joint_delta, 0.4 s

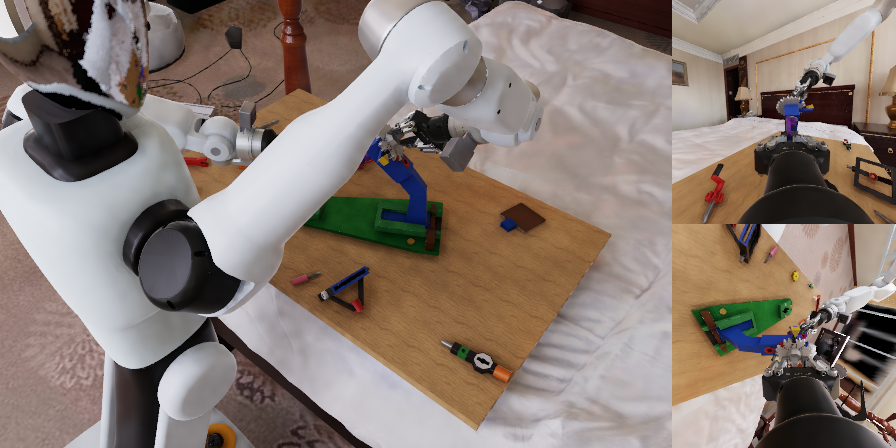R joints -107 -71 36 82 -28 29 57, 558 -63 347, 11 81 -58, -40 57 72, 30. L joints 10 -27 49 -106 -64 -19 10, 516 24 280, 54 -84 -1, -84 -54 0, 8. Camera -198 -616 1003, 52 49 -70, 69 -72 0

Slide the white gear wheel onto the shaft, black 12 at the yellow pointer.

R500500501503501497498515 L500499500499501500501492
